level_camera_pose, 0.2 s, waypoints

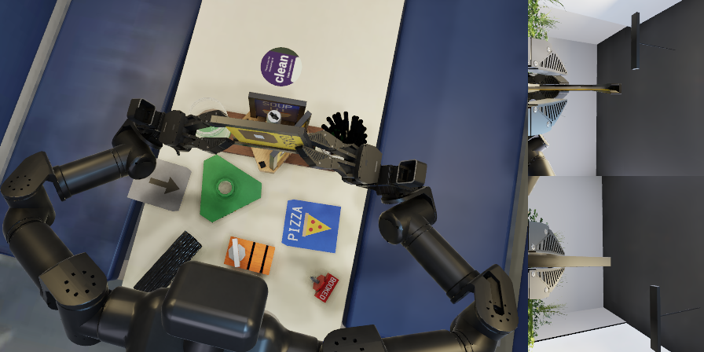R 75 859 214, -85 -49 19, 21 1 98, 14. L -79 897 248, 81 -56 -17, -22 -1 -98, 30. Camera 1259, -1 98 17, 100 1 0
R519715303415451519521501598014 L480724312581444483478499402030

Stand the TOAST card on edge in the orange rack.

R519715303415451519521501598000 L485720311581444483479499402026
